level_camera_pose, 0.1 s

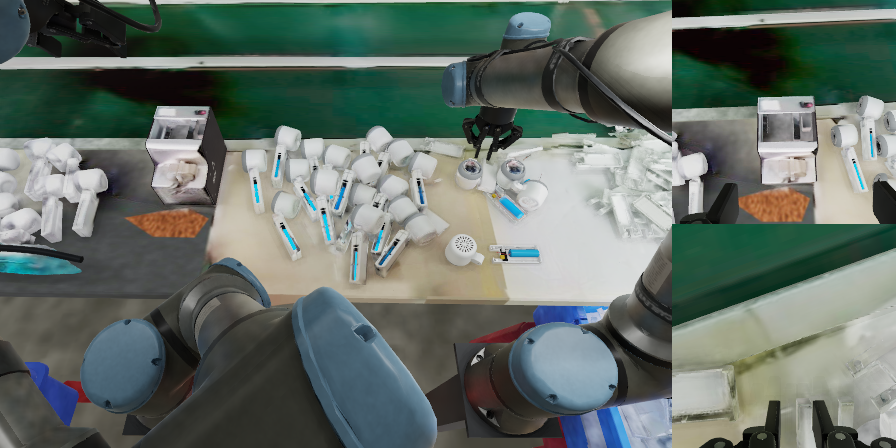R 365 733 636, 4 99 -12, 95 -8 -31, 24. L -340 336 477, 1 87 49, 100 0 -2, 88. Camera 764, 0 86 51, 100 0 0
R591683409504599488595492469024 L415584369501587549600500498088

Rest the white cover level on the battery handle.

R591685409504599488595492468025
